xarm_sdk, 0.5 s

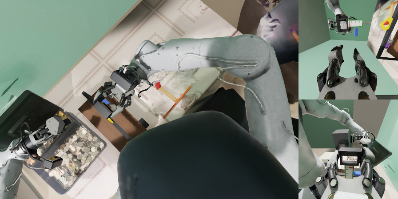R 305 134 396, -53 84 11, 85 53 -3, 65. L 316 288 331, 22 -97 12, 3 -12 -99, 29. Camera 190 20 1054, 15 -5 -99, -32 -95 0
right.set_servo_cartesian([305.5, 134.0, 395.6, -13.6, -83.7, -44.4])
right.set_gripper_position(461)
left.set_servo_cartesian([316.4, 288.3, 330.6, -82.9, 0.2, -167.3])
left.set_gripper_position(208)

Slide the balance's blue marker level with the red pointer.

right.set_servo_cartesian([328.6, 86.4, 363.2, -149.9, -84.9, 90.5])
right.set_gripper_position(176)
left.set_servo_cartesian([316.6, 288.2, 330.6, -82.9, 0.2, -167.3])
left.set_gripper_position(212)
